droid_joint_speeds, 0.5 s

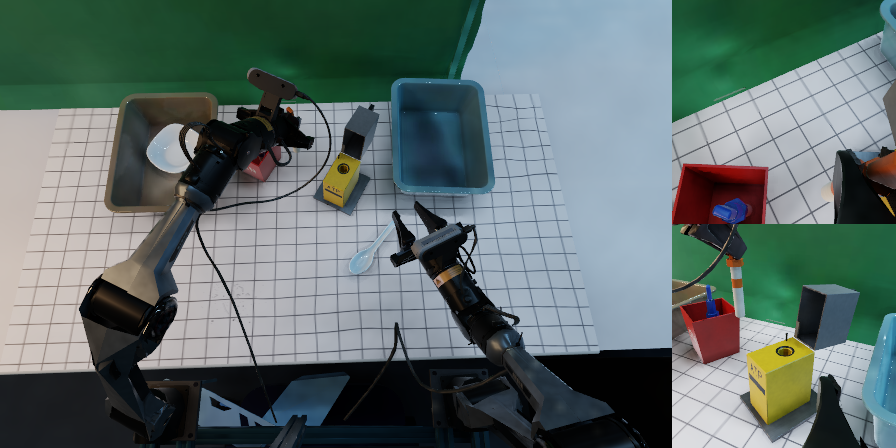R joints 8 75 -17 -18 -47 12, 329 -182 190, 90 41 -13, 42 -91 0, 39. L joints -26 115 -112 -1 45 2, 508 33 228, 64 -34 -69, -47 -88 0, 17. Camera 73 -32 878, 33 -2 -94, -3 -100 1

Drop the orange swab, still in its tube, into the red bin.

[0.00, 0.00, 0.00, 0.00, 0.00, 0.00, 0.60, 0.23, -0.12, 0.23, -0.05, -0.16, 0.05, 1.00]
